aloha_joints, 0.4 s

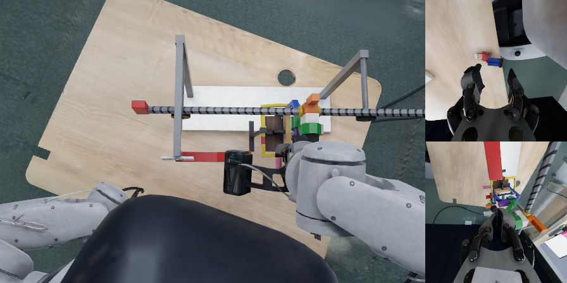R joints 22 -48 -8 -128 -10 -22 78, 326 -85 357, 24 12 -96, 91 33 26, 0. L joints 98 -42 -43 -132 80 -40 -66, 97 134 96, -4 -23 -97, -99 17 0, 54. Camera 193 9 1092, 15 6 -99, 37 -93 0
[1.707, -0.730, -0.747, -2.302, 1.403, -0.701, -1.151, 0.45, 0.389, -0.834, -0.145, -2.228, -0.180, -0.386, 1.359, 0.00]

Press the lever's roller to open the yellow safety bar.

[1.707, -0.730, -0.747, -2.302, 1.403, -0.701, -1.151, 0.45, 0.458, -0.866, -0.254, -2.226, -0.201, -0.374, 1.281, 0.00]
